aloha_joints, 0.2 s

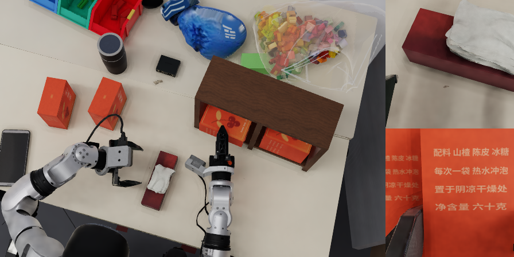R joints -28 -23 3 7 -65 -5 10, 423 -137 121, 96 27 -1, 0 1 100, 49. L joints -44 51 -27 -18 -32 49 -49, 288 42 81, 24 -75 -62, -96 -28 -3, 81. Camera 42 -174 1392, 28 8 -96, 30 -95 0
[-0.774, 0.887, -0.464, -0.305, -0.564, 0.853, -0.847, 0.99, -0.494, -0.409, 0.060, 0.118, -1.134, -0.083, 0.171, 0.60]

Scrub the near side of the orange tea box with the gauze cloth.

[-0.603, 0.936, -0.249, -0.434, -0.663, 0.933, -0.690, 1.00, -0.532, -0.416, 0.059, 0.199, -1.114, -0.116, 0.133, 0.08]
